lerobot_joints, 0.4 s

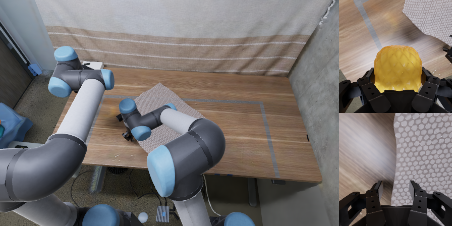R joints -146 -57 97 -130 -90 -8, 448 212 28, 0 0 -100, 67 -74 0, 46. L joints -176 -83 97 -104 -90 29, 520 424 245, 0 0 -100, -42 -91 0, 73. Camera -88 -5 1046, 57 3 -82, 5 -100 0
{"right_j1.pos": -146.0, "right_j2.pos": -57.5, "right_j3.pos": 97.4, "right_j4.pos": -129.9, "right_j5.pos": -90.1, "right_j6.pos": -8.0, "right_grip.pos": 54, "left_j1.pos": -175.6, "left_j2.pos": -83.1, "left_j3.pos": 97.2, "left_j4.pos": -104.1, "left_j5.pos": -90.1, "left_j6.pos": 29.2, "left_grip.pos": 86}

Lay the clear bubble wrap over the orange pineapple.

{"right_j1.pos": -146.0, "right_j2.pos": -57.4, "right_j3.pos": 97.8, "right_j4.pos": -130.2, "right_j5.pos": -90.1, "right_j6.pos": -8.0, "right_grip.pos": 8, "left_j1.pos": -175.6, "left_j2.pos": -83.1, "left_j3.pos": 97.2, "left_j4.pos": -104.1, "left_j5.pos": -90.1, "left_j6.pos": 29.2, "left_grip.pos": 39}
